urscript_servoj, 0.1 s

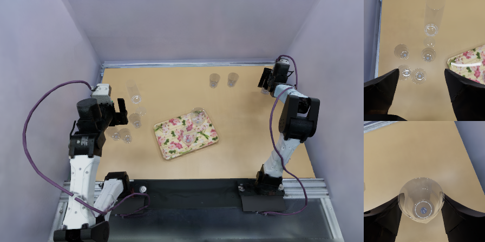R joints -12 114 77 3 5 5, 526 -428 100, 77 -25 -58, -32 -95 -2, 61. L joints 2 43 56 -41 3 2, 256 308 277, 88 -2 -48, -2 -100 0, 82. Camera -160 35 948, 48 1 -88, -1 -100 -1
servoj([-0.2151, 1.9857, 1.3425, 0.0447, 0.0859, 0.0829]) # right
rq_move(69) # right
servoj([0.0275, 0.7546, 0.9846, -0.7122, 0.0469, 0.0372]) # left
rq_move(5) # left

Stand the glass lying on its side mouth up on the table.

servoj([-0.2516, 2.0776, 1.1726, 0.6794, 0.0177, -0.0006]) # right
rq_move(193) # right
rq_move(4) # left
